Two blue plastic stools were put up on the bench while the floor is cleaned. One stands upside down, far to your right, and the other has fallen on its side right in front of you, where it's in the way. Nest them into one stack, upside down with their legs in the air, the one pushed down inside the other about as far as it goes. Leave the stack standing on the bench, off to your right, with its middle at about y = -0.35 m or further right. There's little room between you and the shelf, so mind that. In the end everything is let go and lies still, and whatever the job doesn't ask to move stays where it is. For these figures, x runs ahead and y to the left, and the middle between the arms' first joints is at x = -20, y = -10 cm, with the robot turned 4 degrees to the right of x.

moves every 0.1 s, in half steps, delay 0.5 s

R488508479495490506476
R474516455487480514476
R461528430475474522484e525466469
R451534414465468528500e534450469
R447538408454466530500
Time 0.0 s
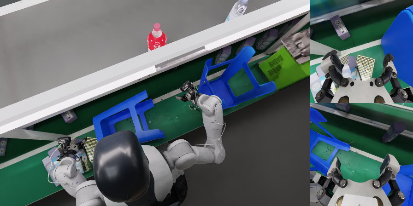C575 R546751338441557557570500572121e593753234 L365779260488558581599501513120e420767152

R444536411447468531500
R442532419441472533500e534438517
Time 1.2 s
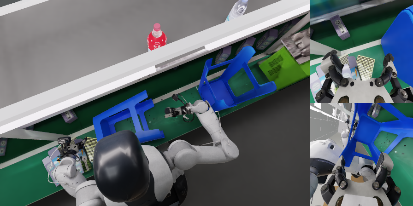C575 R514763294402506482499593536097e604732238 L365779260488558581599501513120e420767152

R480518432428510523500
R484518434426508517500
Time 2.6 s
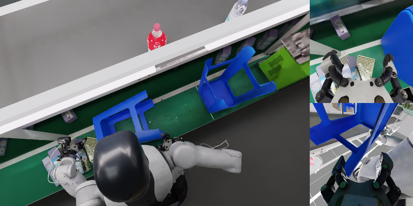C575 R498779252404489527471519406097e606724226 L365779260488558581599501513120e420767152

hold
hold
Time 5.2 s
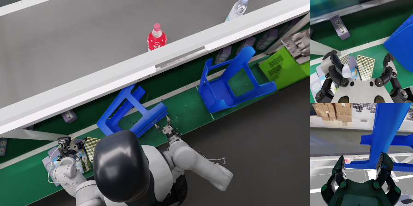C575 R512780297449494586414511450097e593738202 L365779260488558581599501513120e420767152

R530502531501508503500
R522500523
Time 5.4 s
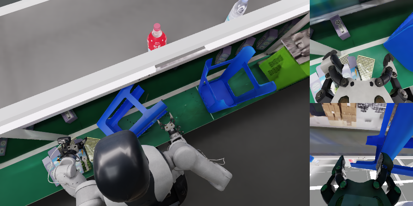C575 R518780303456493589411510456097e592740202 L365779260488558581599501513120e420767152

R512500512
R505500504e494504493
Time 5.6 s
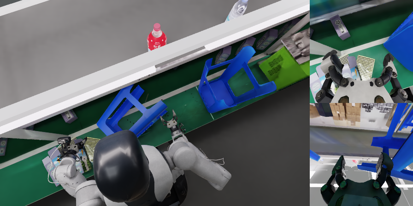C575 R523780309460493591408510461097e592741203 L365779260488558581599501513120e420767152

Re494504493
hold
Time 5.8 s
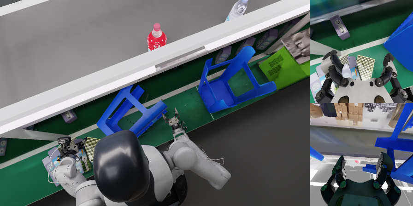C575 R526780312463492593407509464097e591742203 L365779260488558581599501513120e420767152

hold
hold
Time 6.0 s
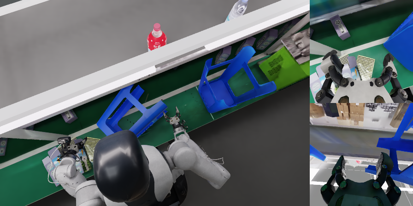C575 R527780314464492593407509464097e591743203 L365779260488558581599501513120e420767152

R495500478499494497500
R487500455497488497500
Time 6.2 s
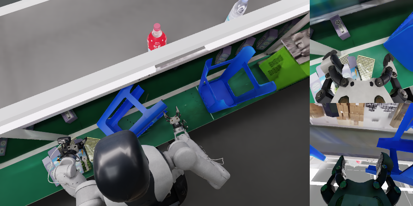C575 R527780314463492593407509464097e591743203 L365779260488558581599501513120e420767152

R476500428495480496500
R466500415495476496500
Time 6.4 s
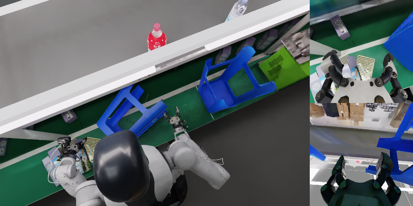C575 R527780314463492593407509464097e591742203 L365779260488558581599501513120e420767152

R445504418497484497500
R426508425498492499500
R412506443497500503500
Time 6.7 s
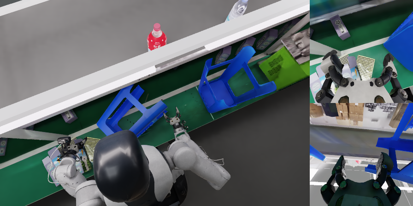C575 R526780310460493591409510461097e592739202 L365779260488558581599501513120e420767152

R407506458498506504500
R418498507502520505500e427576467
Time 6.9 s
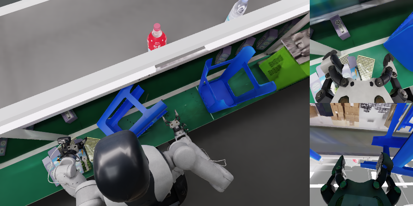C575 R523779301452494588412511453097e593735200 L365779260488558581599501513120e420767152

R434496549501532507500e405596473
R456488568503526508500
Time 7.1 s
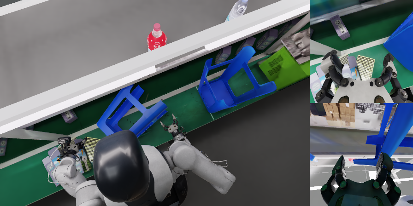C575 R516780293449495586414512450097e593734199 L365779260488558581599501513120e420767152

R470488567502516505500
R483492554502510501500
